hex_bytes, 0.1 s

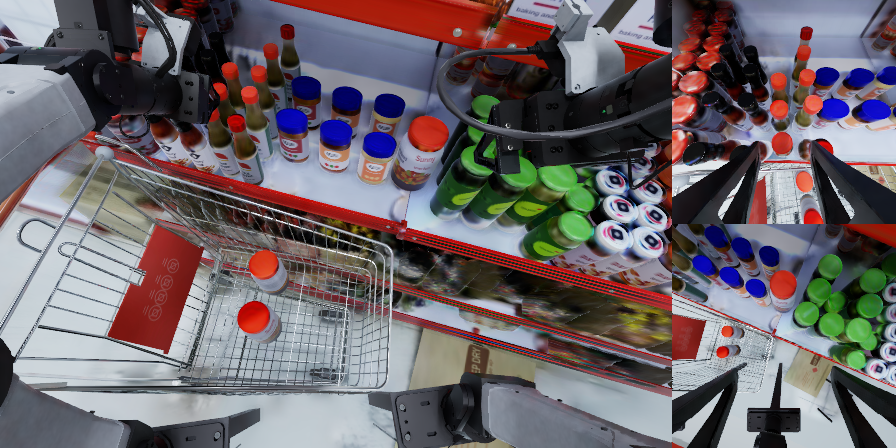R 232 272 246, -7 89 44, 99 1 14, 98. L -205 371 425, 18 66 73, 97 0 -24, 54. Camera 583, 5 88 46, 100 -6 0

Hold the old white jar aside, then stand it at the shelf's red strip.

80080080080080080000082F8827B57E6810807721
